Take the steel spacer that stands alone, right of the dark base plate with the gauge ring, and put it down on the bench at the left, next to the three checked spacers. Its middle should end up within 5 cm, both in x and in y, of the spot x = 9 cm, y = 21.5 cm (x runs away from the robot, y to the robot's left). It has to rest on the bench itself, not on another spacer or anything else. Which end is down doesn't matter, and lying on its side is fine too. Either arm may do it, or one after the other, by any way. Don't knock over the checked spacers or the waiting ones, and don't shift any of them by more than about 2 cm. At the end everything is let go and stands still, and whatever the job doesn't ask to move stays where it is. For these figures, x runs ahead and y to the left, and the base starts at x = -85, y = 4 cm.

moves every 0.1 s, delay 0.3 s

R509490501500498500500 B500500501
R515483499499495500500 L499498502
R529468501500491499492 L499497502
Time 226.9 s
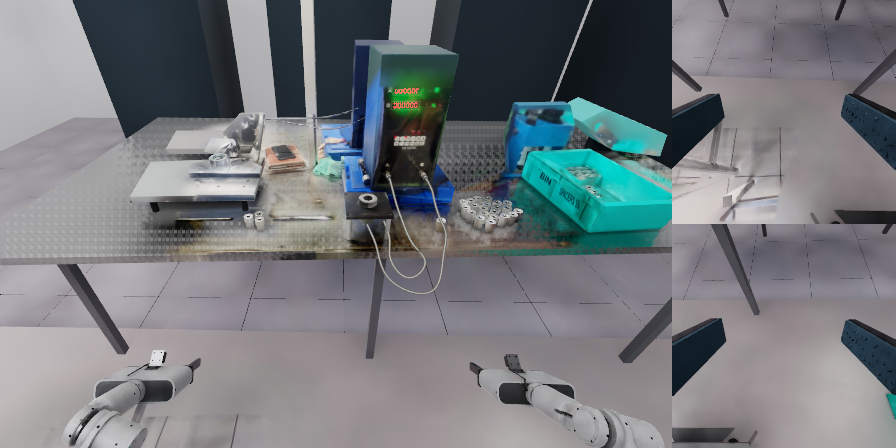C537 R601701367498570572600503499094e605646240 L396699366500568574600499502094e391646239 E500536

R539458502500488499492 L500498502
R544454502499488499490 L500499502
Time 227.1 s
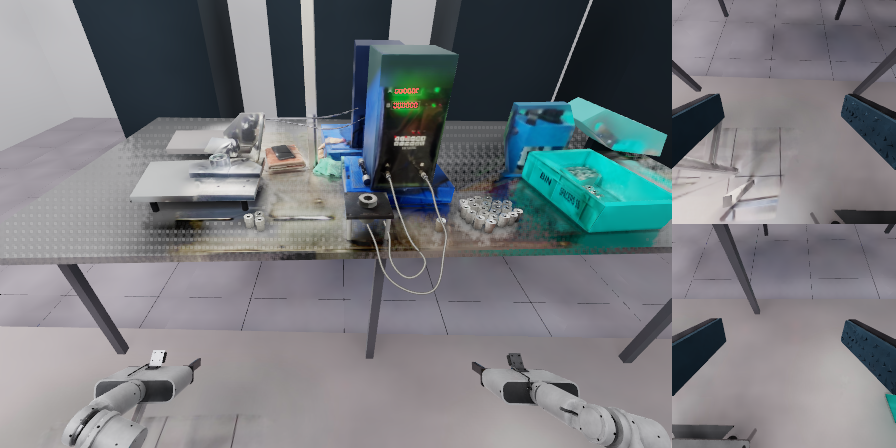C537 R605697367496570571600503503094e611645241 L396699366500568574600499502094e391646239 E500536

R543454502499488499493 L499498502
R543454502500488499490
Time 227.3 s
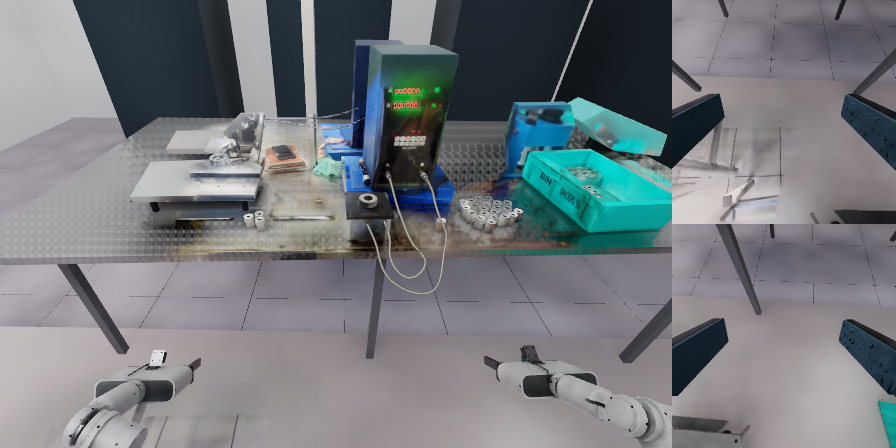C537 R612688368490570571599502511088e624641243 L396699366500568574600499502094e391646239 E500536

R543454502500489499492
R542454502499489499490
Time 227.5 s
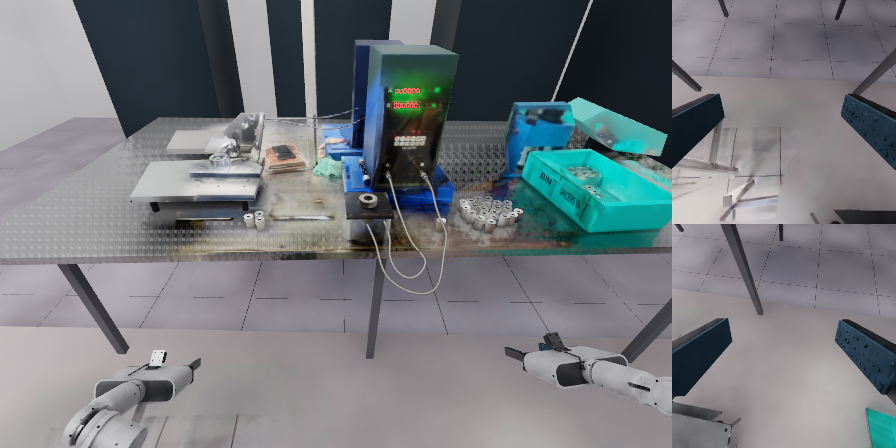C537 R621677369484570570598501521082e637635245 L396699366500568574600499502094e391646239 E500536

R543454502499488499493
R543453502499488500491
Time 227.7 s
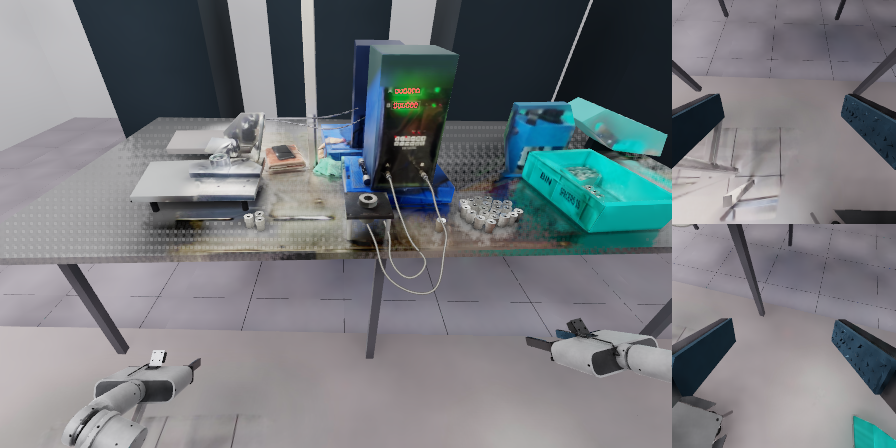C537 R630667369479569569596500529076e648627248 L396699366500568574600499502094e391646239 E500536

R543453503499489500493
R534463503499492500493
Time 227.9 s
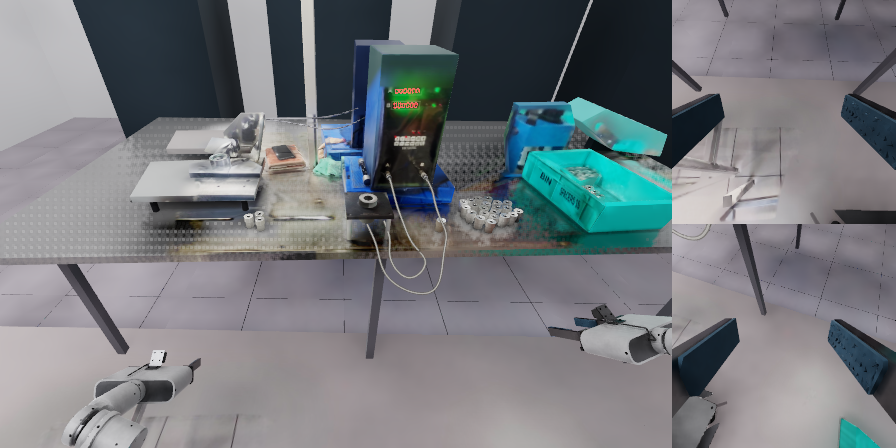C537 R639657370473570566592499539070e656619252 L396699366500568574600499502094e391646239 E500536

R524474501499494500495
R511489500
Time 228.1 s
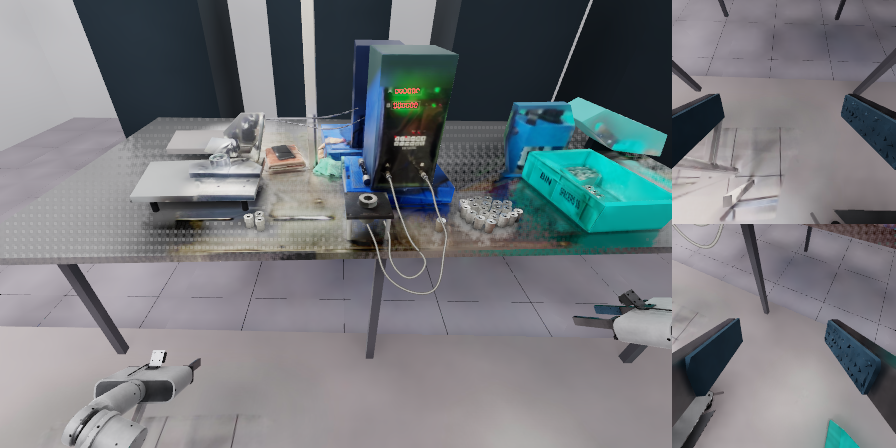C537 R646649370469570564589499545066e661613255 L396699366500568574600499502094e391646239 E500536

R503499499
R501503499
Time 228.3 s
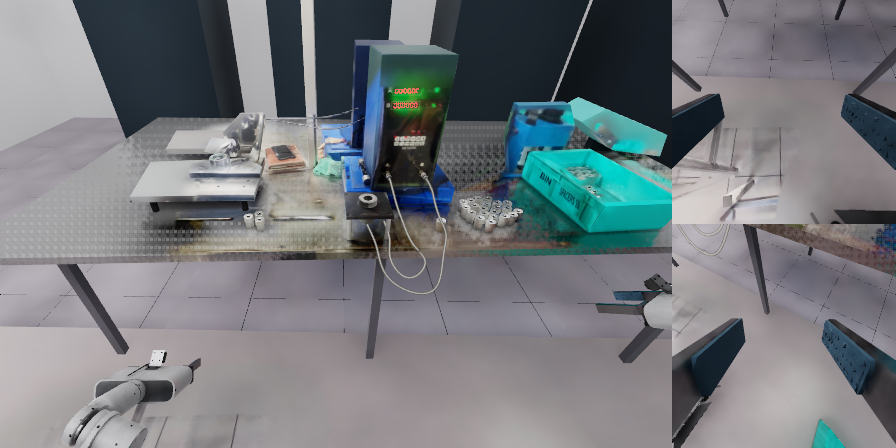C537 R653641371465570562587499550062e665607259 L396699366500568574600499502094e391646239 E500536

R500504499
R500504499
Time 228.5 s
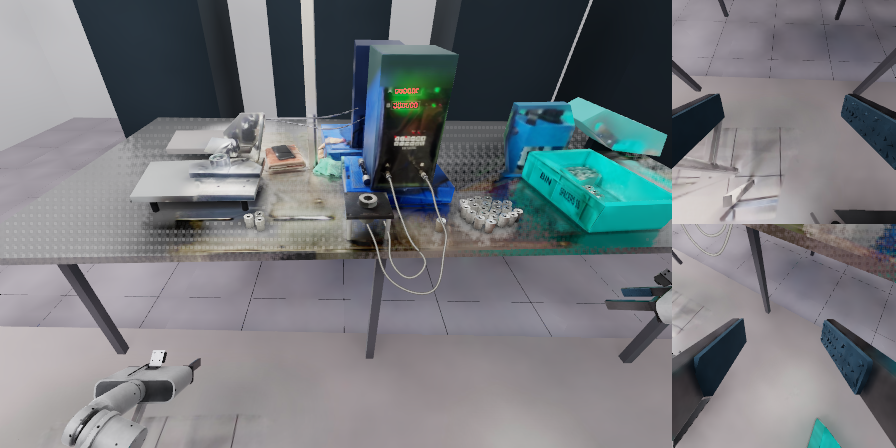C537 R655639371465571561586498551061e666604261 L396699366500568574600499502094e391646239 E500536

R500504498
R501502499
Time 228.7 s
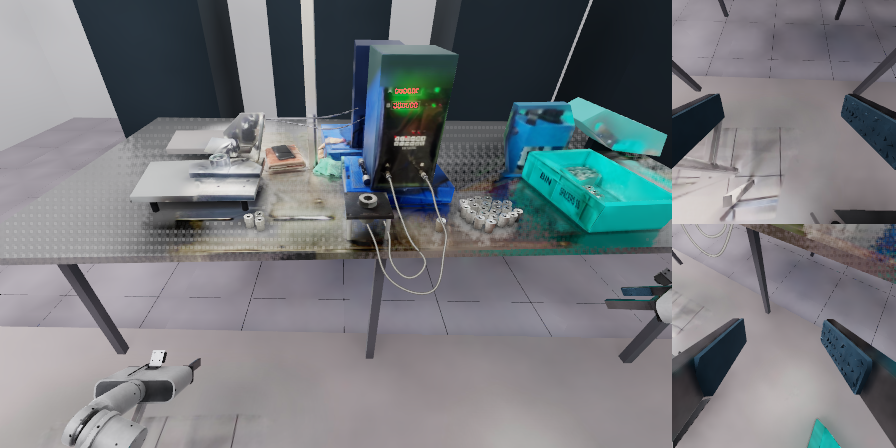C537 R655639371465571561586499551060e666604261 L396699366500568574600499502094e391646239 E500536

hold
hold
hold
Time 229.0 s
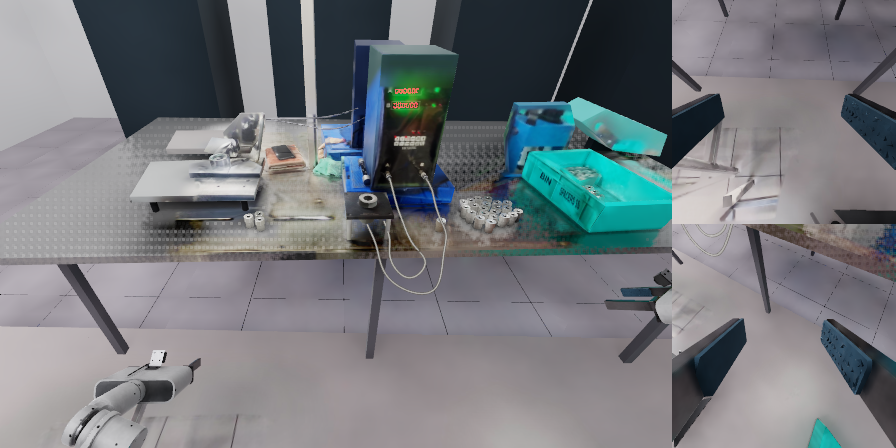C537 R655639371465571561586499551060e666604261 L396699366500568574600499502094e391646239 E500536

hold
B504501504
B509503508
B514505512
B517506513
B518506514
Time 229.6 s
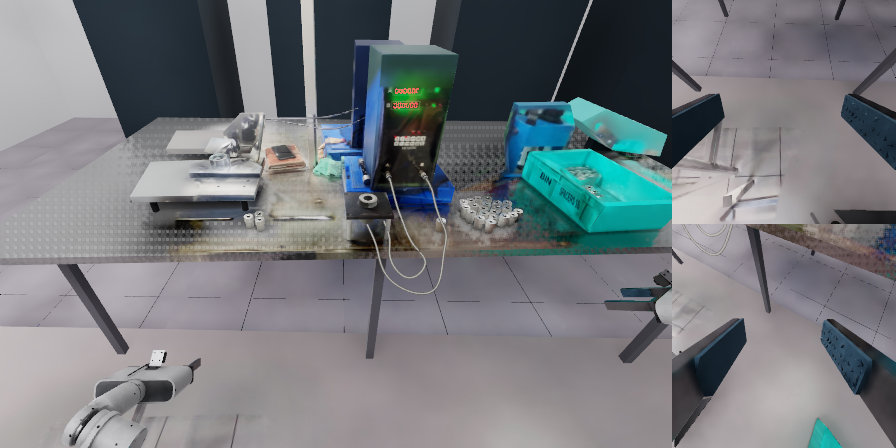C537 R655639371465571561586499551060e665604261 L396699367500568574600499502094e391646239 E500536

B518506515
B518506515
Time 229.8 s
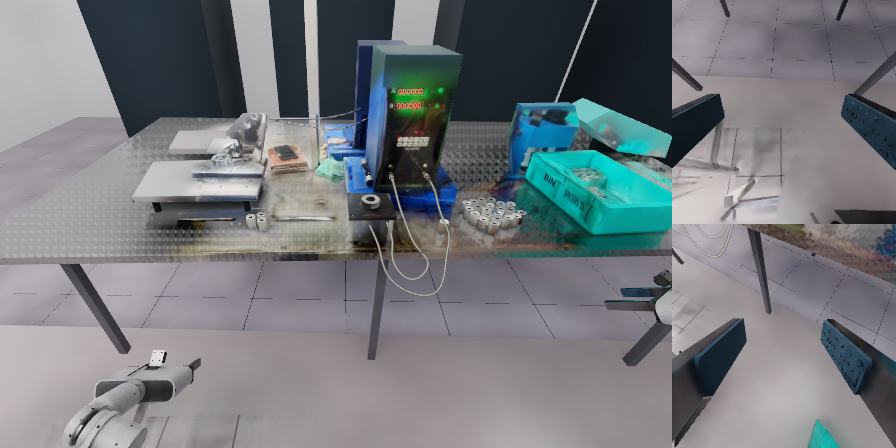C537 R654639372464571561586499552060e665604262 L395699367499568574600499502094e391646239 E500536

B518506515
B518507514
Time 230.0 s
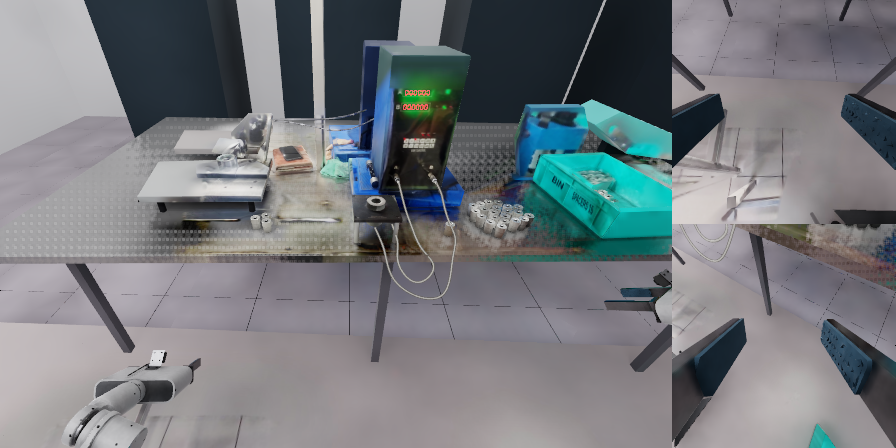C536 R658636373464571561585499552060e669600263 L399695366499568574600499502094e395642238 E500536

B518507514
B518507514
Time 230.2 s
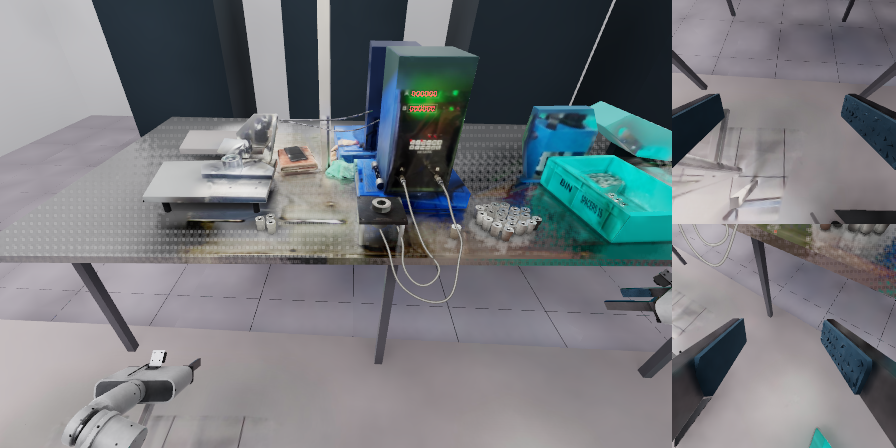C536 R660634376465571561586499551060e670599265 L401694371500568574600499502094e396641243 E500536

B518506514
B518506515
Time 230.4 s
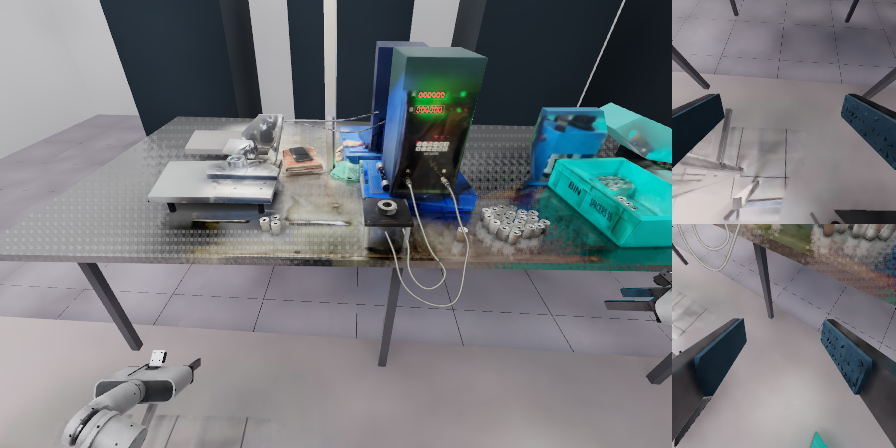C536 R658637374464571561586499551060e669602264 L399697369499568574600499502094e395643241 E500536

B518506515
B518506515
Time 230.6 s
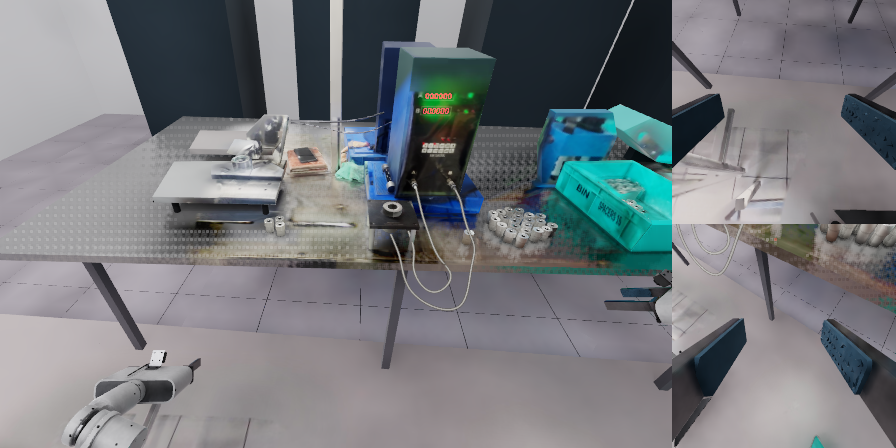C536 R657640374464571561585499552060e669605264 L398700367499568574600499503094e395646239 E500536

B518507515
B518507514
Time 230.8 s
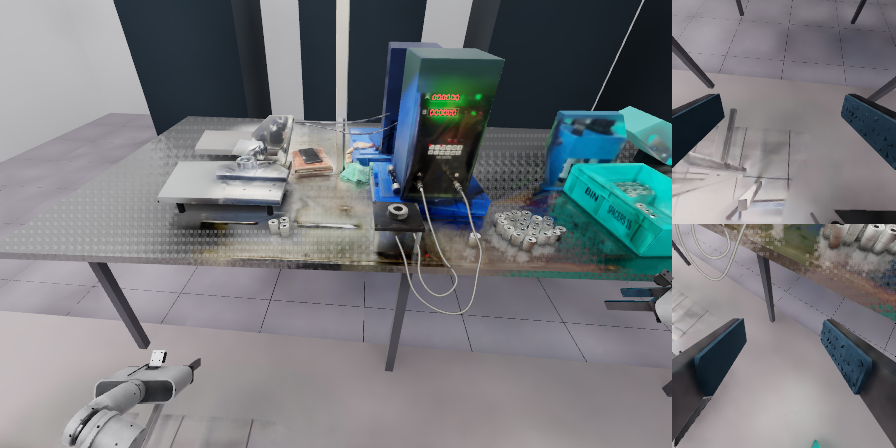C536 R658636371465571561586499550060e668601261 L399696370501568574600499500094e393643242 E500536

B518507514
B518506514
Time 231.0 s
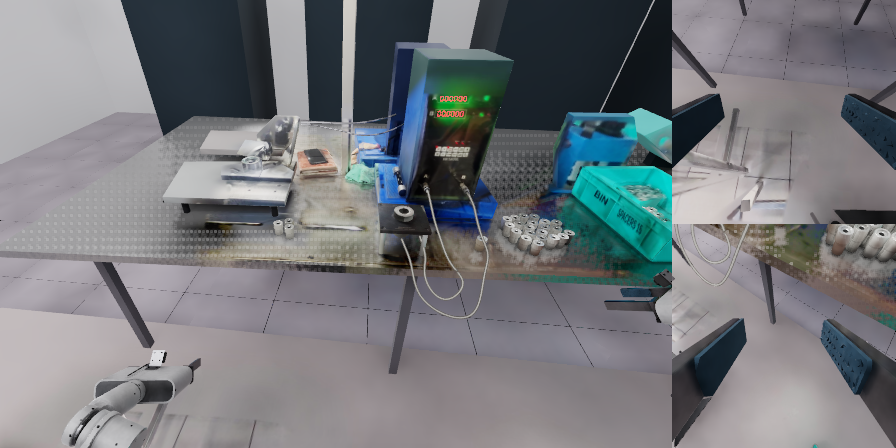C537 R658642370465571561586499551060e668607259 L398702365500568574600499501094e394649238 E500536

B518506514
B518506515
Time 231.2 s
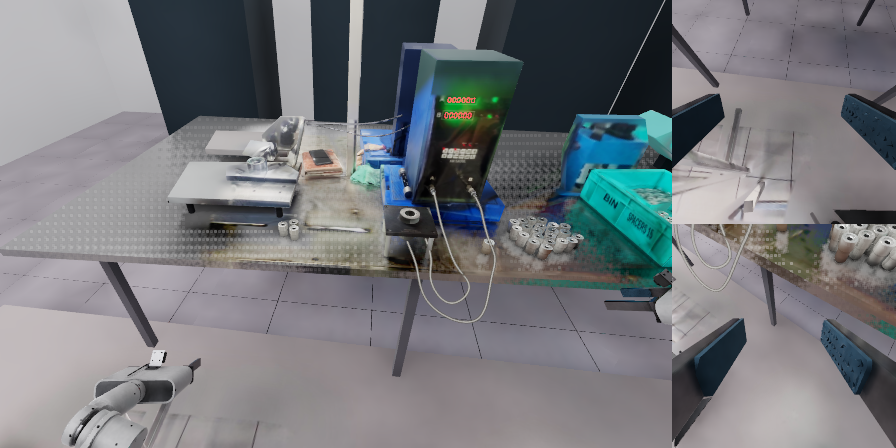C536 R655640372465571561586499551060e666605262 L396700368500568574600499501094e391646240 E500536

B518506515
B518506515
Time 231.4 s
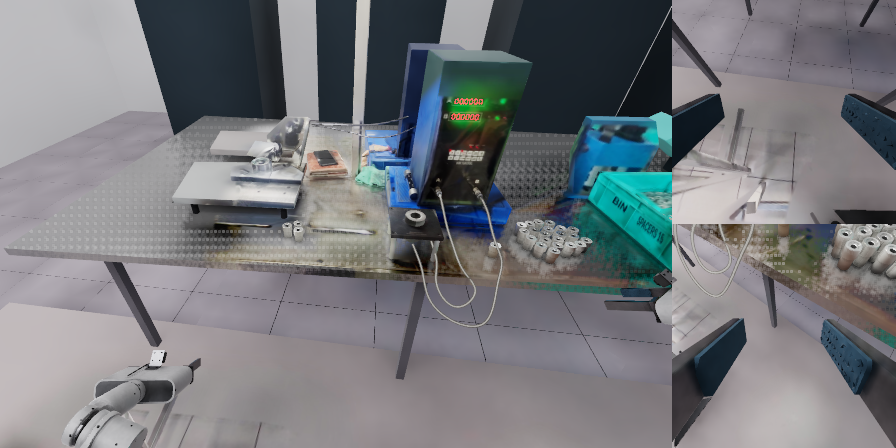C536 R656637373465571561586499551060e666602263 L397697369500568574600499502094e392644241 E500536

B518506515
B518506514
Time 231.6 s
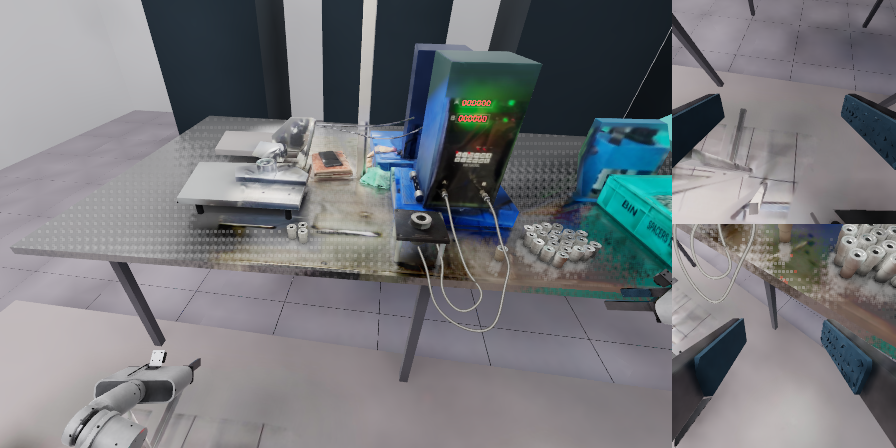C536 R658639375465571561586499551060e669604265 L399699371500568574600499502094e394645243 E500536

B518507514
B518507514
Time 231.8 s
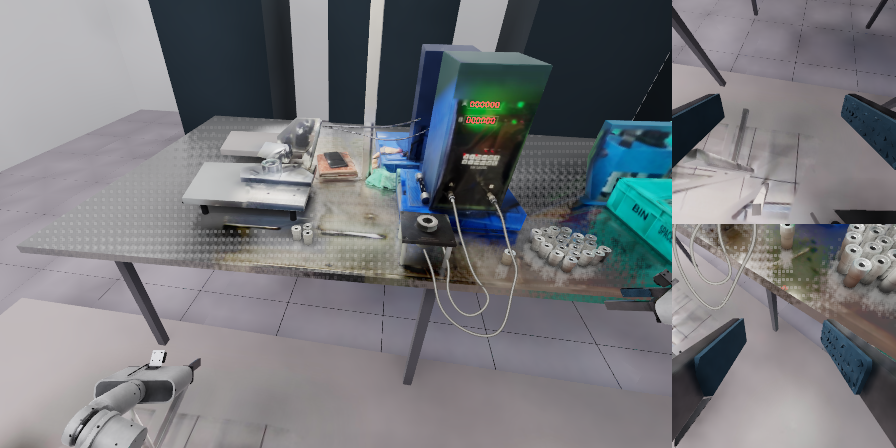C534 R659635375465571561586499550060e668600264 L400695373500568574600499501094e394642245 E500536

B518507514
B518506515
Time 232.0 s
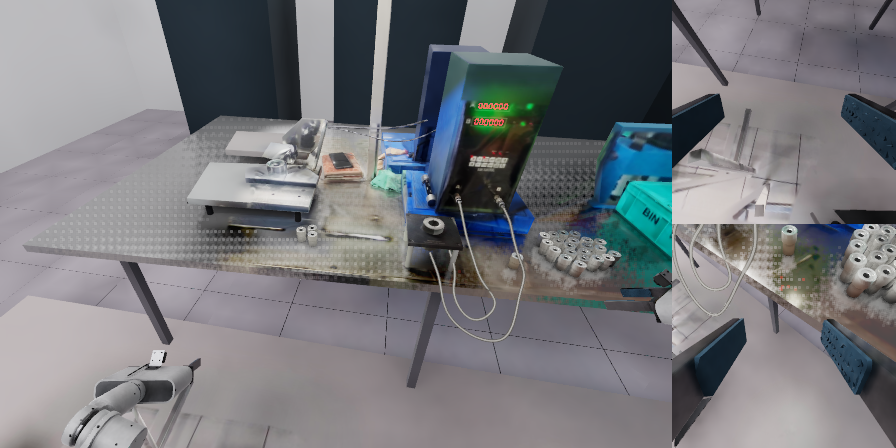C536 R661639370465571561586499551060e671604259 L402699365500568574600499501094e397645237 E500536

B518506515
B518506515
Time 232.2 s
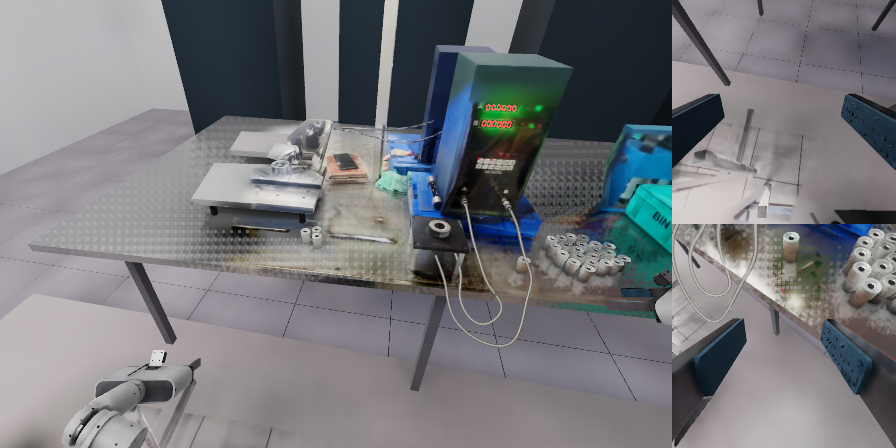C535 R659637376464571561586499552060e670602266 L400697370499568574600499502094e396643242 E500536

B518506514
B518506514
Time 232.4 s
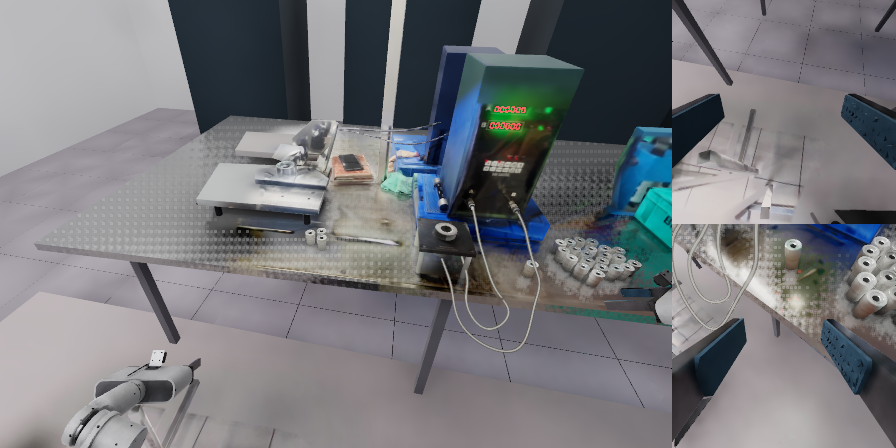C536 R660638372465571561586499551060e670603262 L401698368500568574600499501094e396644240 E500536

B518506514
B518506515
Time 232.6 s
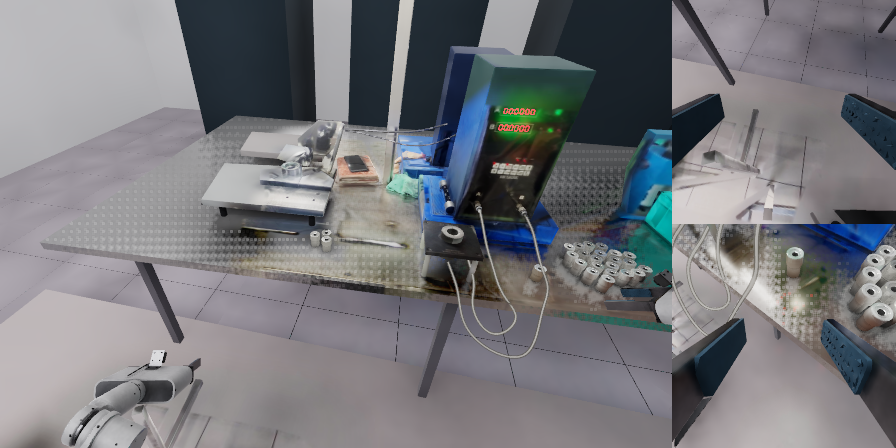C536 R656636377464571560585499552060e668600266 L397695368499568574600499503094e394642240 E500536

B518506515
B518506515
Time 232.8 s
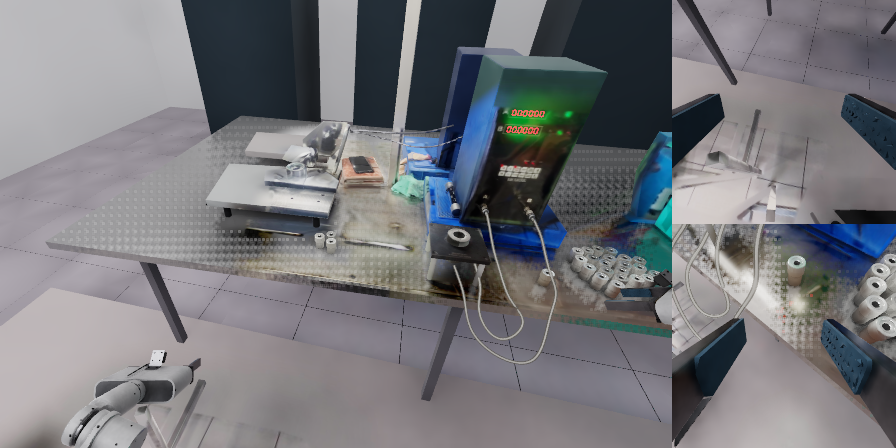C535 R659640372465571561586499551060e669605262 L399700369500568574600499501094e394646241 E500536

B518507515
B518507514
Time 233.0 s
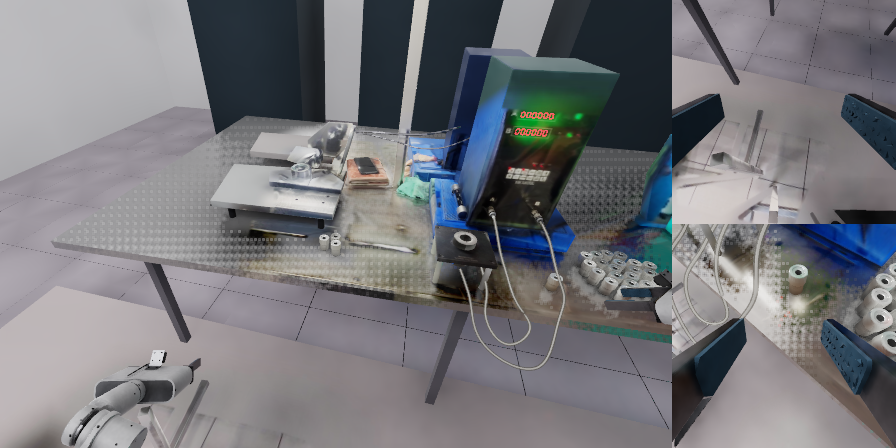C536 R656638372466571561587499550060e664603262 L396698372501568574600499500094e390645244 E500536

B518507514
B518506514
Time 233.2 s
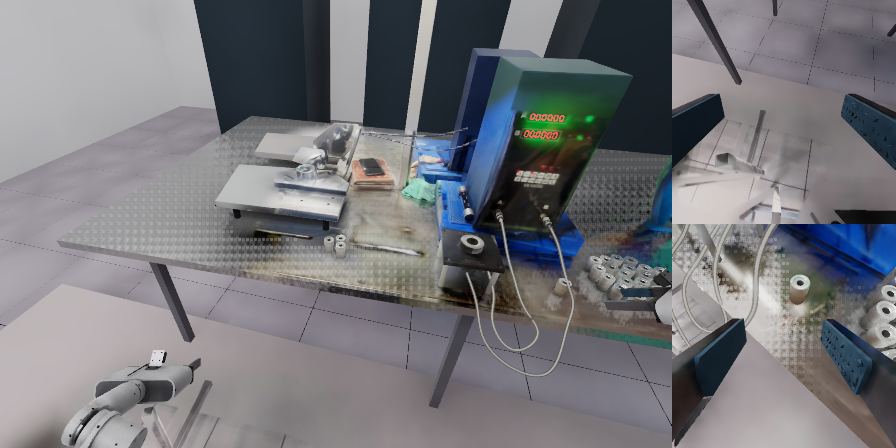C536 R657640369465571561586499550060e666605258 L398700366500568574600499501094e392647238 E500536

B514504511
B509503507
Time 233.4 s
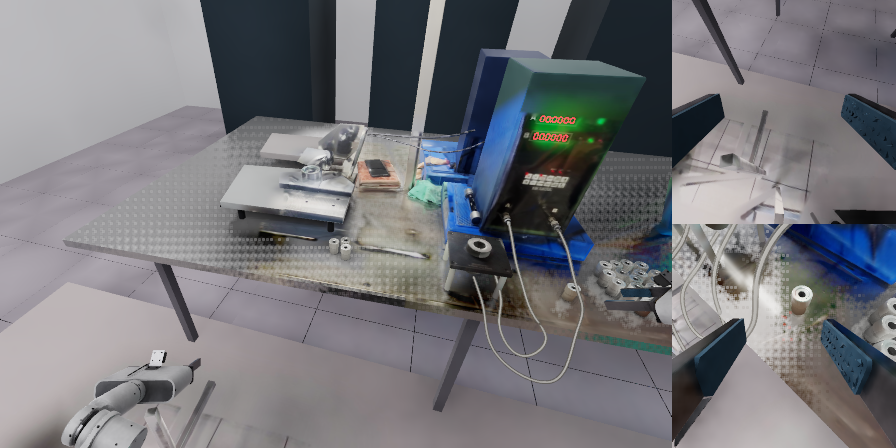C535 R657637370466571561587499550060e666602260 L398697370501568574600499500094e392643242 E500536

hold
hold
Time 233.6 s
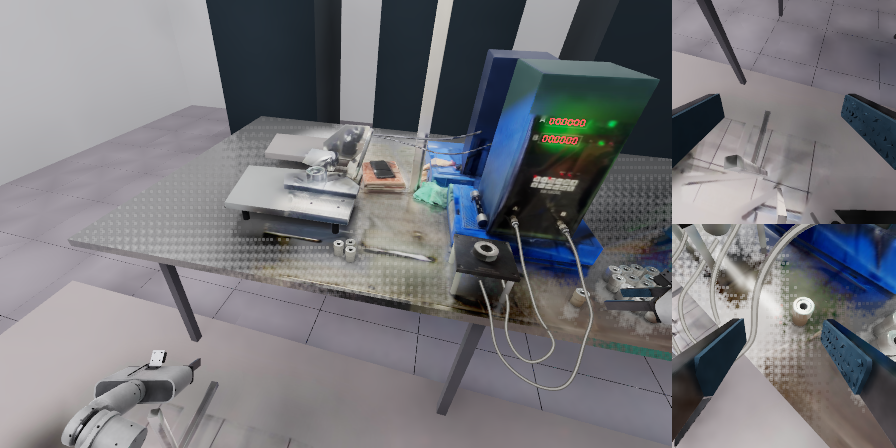C535 R656635374465571561586499551060e667600263 L397695369500568574600499502094e392642241 E500536

hold
hold
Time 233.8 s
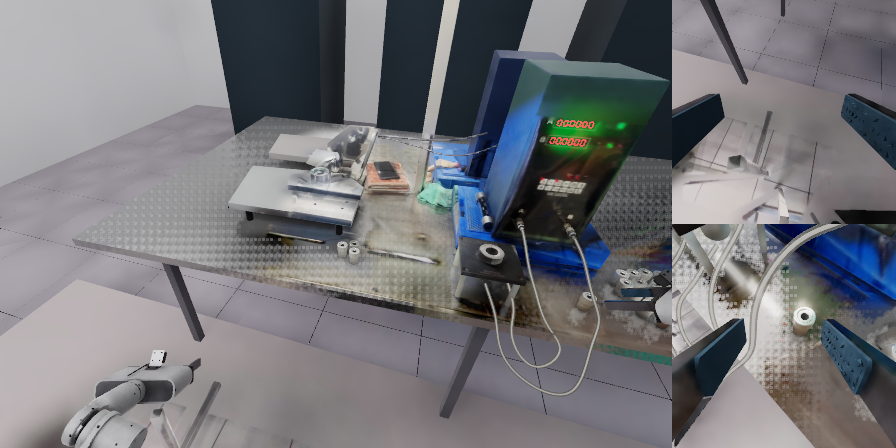C536 R657639371465571561586499551060e667604261 L398699368500568574600499501094e393645240 E500536

hold
R501506504
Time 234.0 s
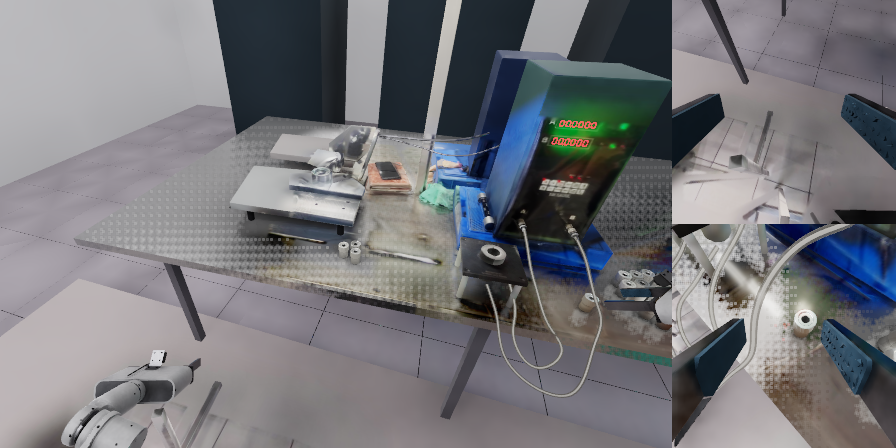C536 R658639371465571561586499551060e668604260 L398699368500568574600499501094e393645240 E500536

R503513509
R504520516501501500500
R504525520
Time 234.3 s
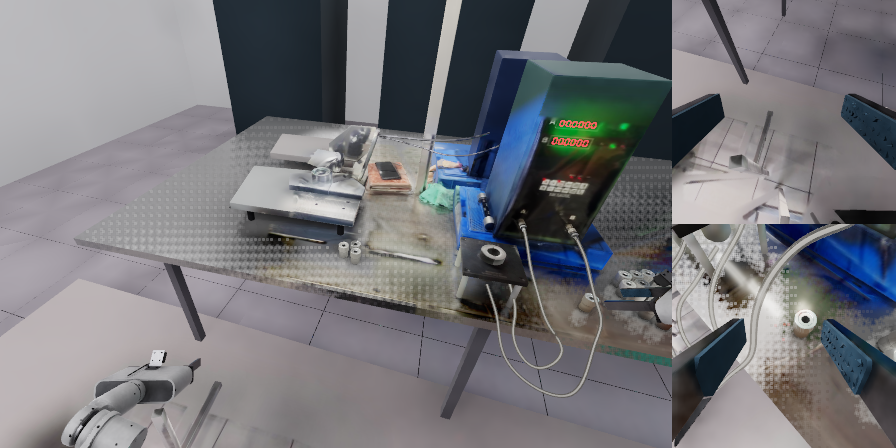C536 R658640371465571561586499551060e667604261 L399699368500568574600499501094e393645240 E500536

R500528522500501501494
R497527523500500501494
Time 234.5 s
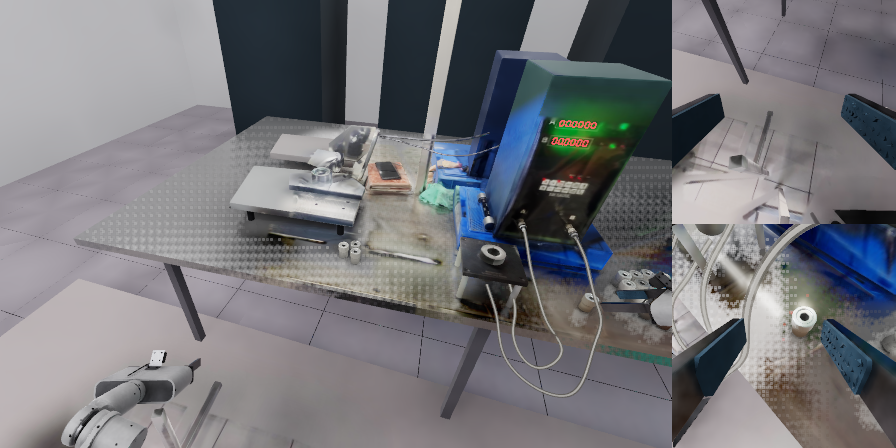C536 R659643373465571561586499551060e666605263 L399699368500568574600499501094e393645240 E500536

R495519518
R495513513
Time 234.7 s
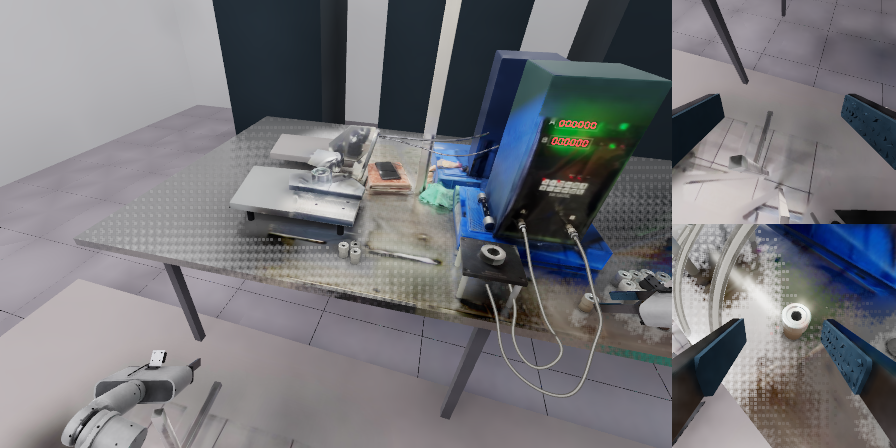C536 R659649377465571562587499550059e663607266 L399699368500568574600499501094e393645240 E500536

R497508508
R497505505
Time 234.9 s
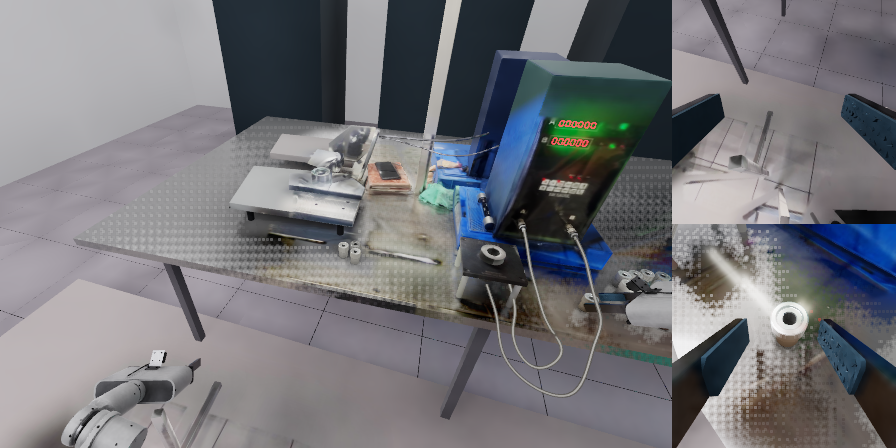C536 R659654382465571561587499550056e660608271 L398699368500568574600499501094e393645240 E500536

R498502502
hold
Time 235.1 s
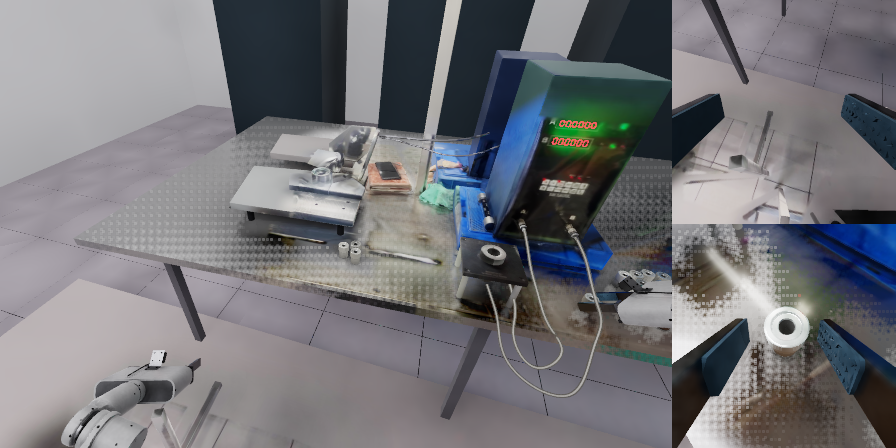C536 R658657384465570562587499550055e658608273 L398699368500568574600499501094e393645240 E500536

hold
hold
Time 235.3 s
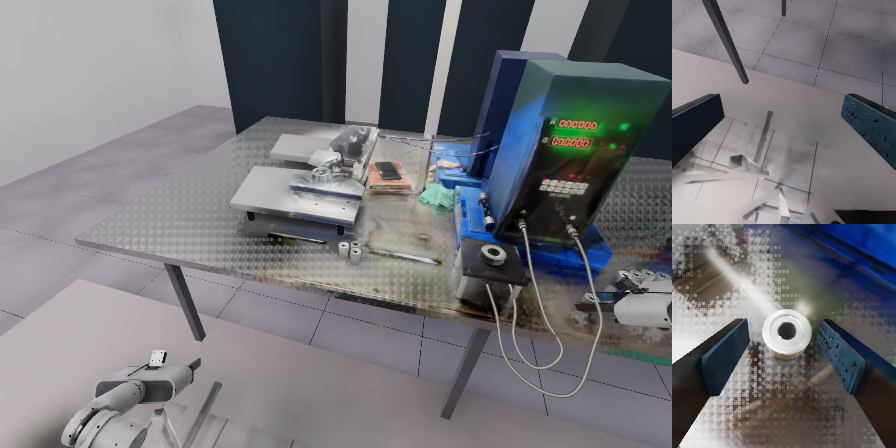C536 R658657385465570562587500550055e657608274 L399699368500568574600499501094e393645240 E500536

R500500501500500500460
R500500500500500500460
R500500500500500500460
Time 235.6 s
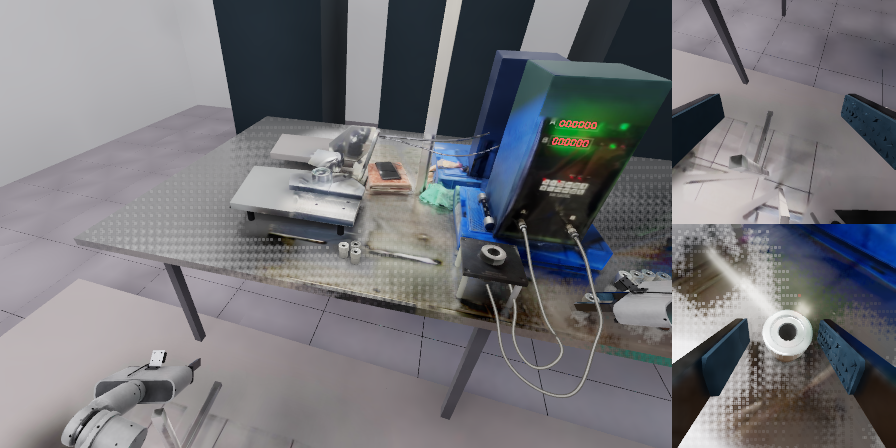C536 R658657385465570562587500550055e657608274 L399699368500568574600499501094e393645240 E500536

R500500500500500500469
R500500500500500500471
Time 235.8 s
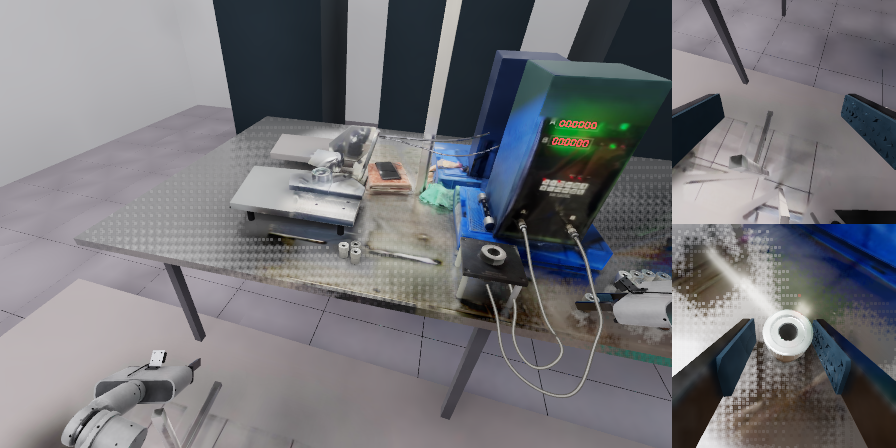C536 R658657385465570562587500550031e657608274 L399699368500568574600499501094e393645240 E500536

R501500500500500500471
R501500500500500500471
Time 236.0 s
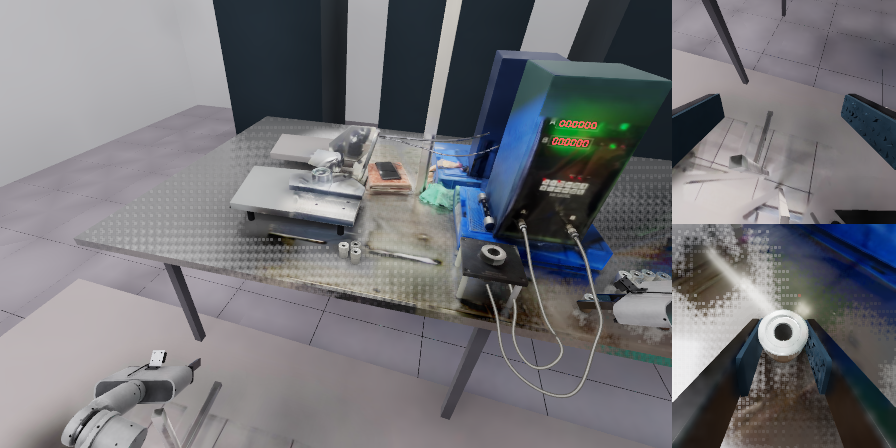C536 R658657385465570562587500550030e657608274 L399699368500568574600499501094e393645240 E500536

R500492500
R500484499
R503462495
R506443491
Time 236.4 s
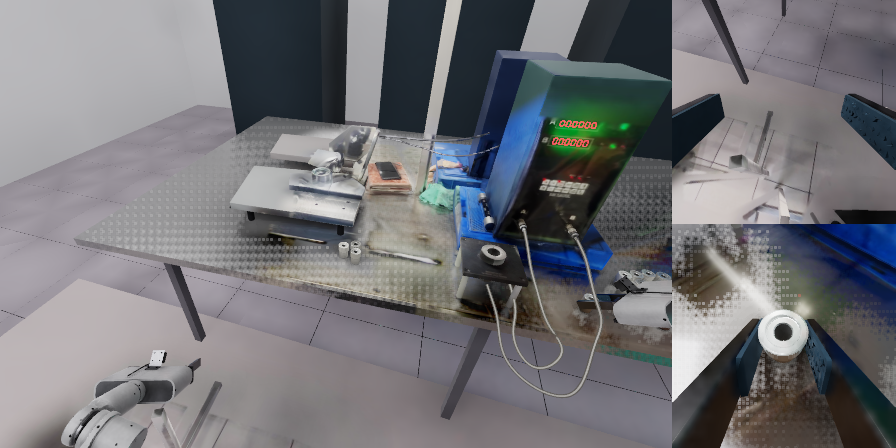C536 R657657385465570562587500550030e657608274 L399699368500568574600499501094e393645240 E500536

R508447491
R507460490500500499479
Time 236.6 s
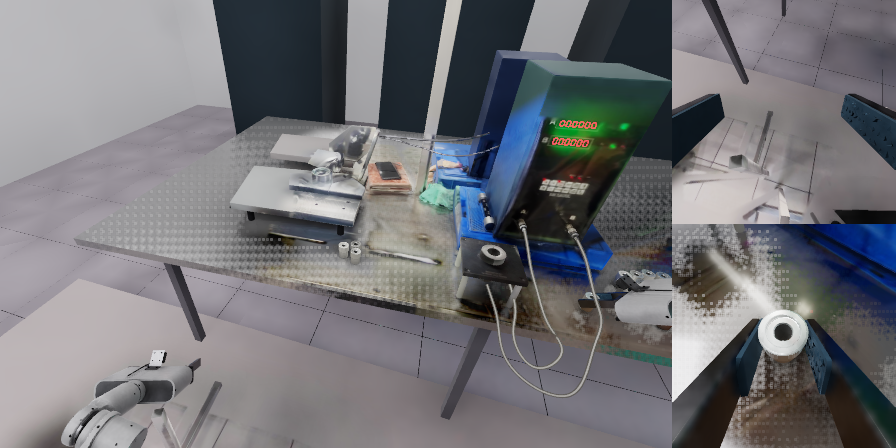C536 R657653384464571561587500550030e659607274 L398699368500568574600499501094e393645240 E500536

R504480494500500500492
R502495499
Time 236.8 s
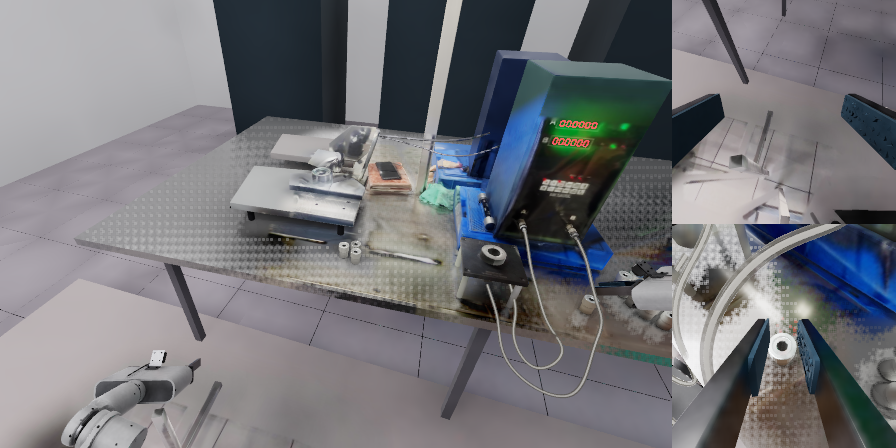C536 R659641382465570562587500550015e662603273 L399699368500568574600499501094e393645240 E500536

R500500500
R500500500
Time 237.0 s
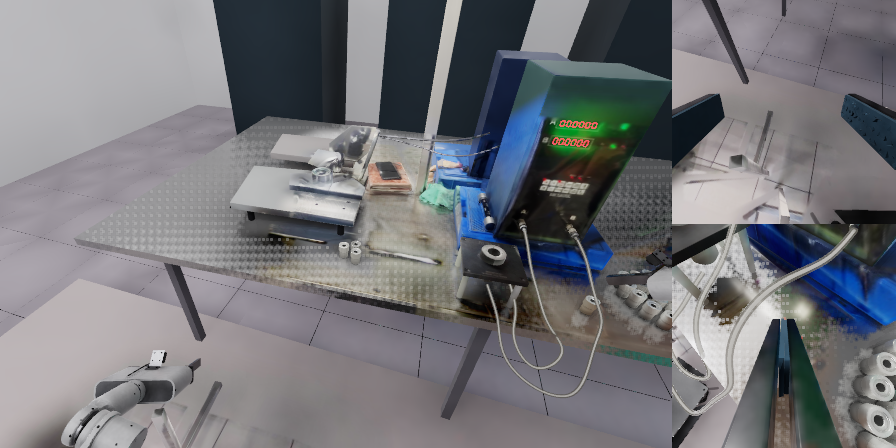C536 R660633381465570562587499550000e664600272 L399699368500568574600499501094e393645240 E500536

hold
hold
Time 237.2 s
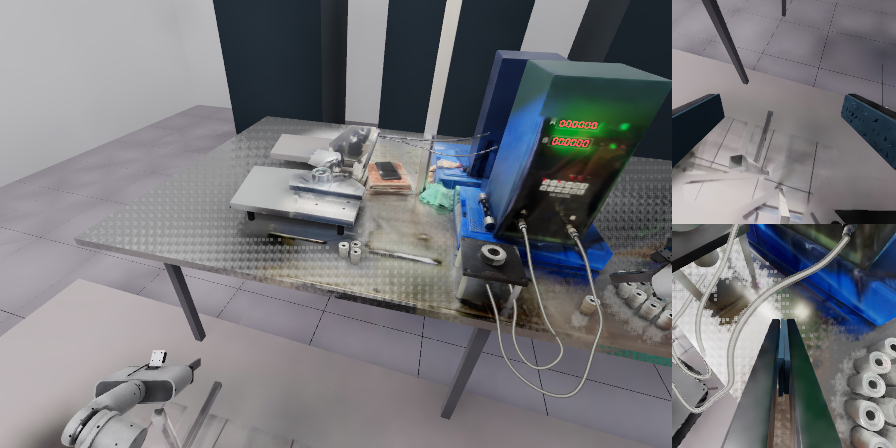C536 R660632381465570562587499550000e665599272 L399699368500568574600499501094e393645240 E500536

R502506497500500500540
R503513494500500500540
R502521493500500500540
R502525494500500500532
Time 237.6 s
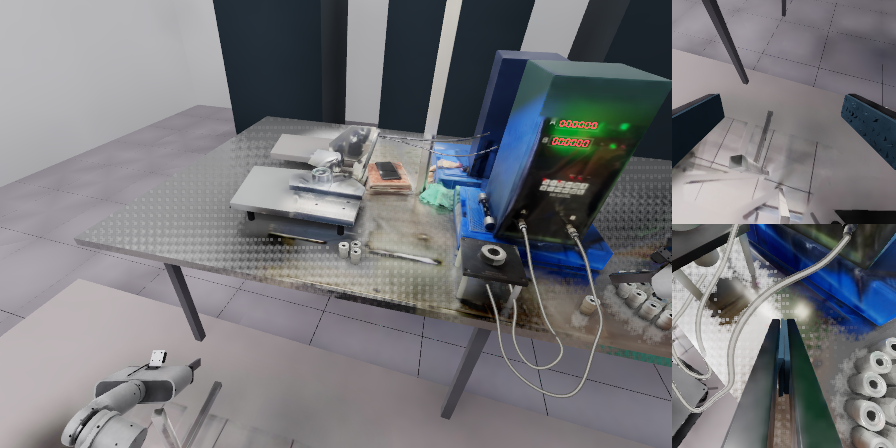C536 R660633380465570562587499550008e665600271 L398699368500568574600499501094e393645240 E500536

R499528498499500500519
R497529501500500500505
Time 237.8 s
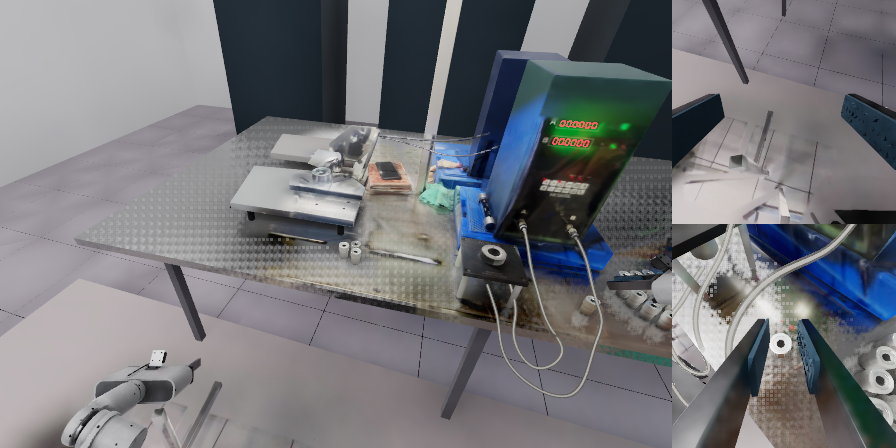C536 R661636379465570562587499550028e665601270 L399699368500568574600499501094e393645240 E500536

R494528505
R493528508
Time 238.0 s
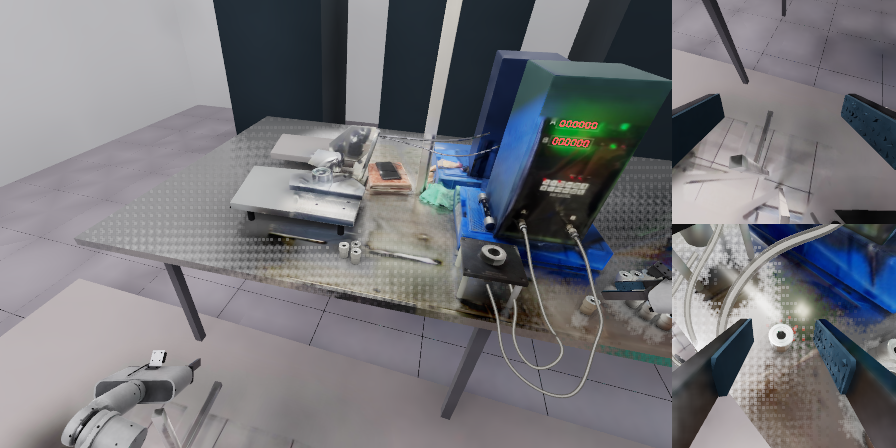C536 R661641378465570562586499550051e664603269 L399699368500568574600499501094e393645240 E500536

R493522510
R493517510
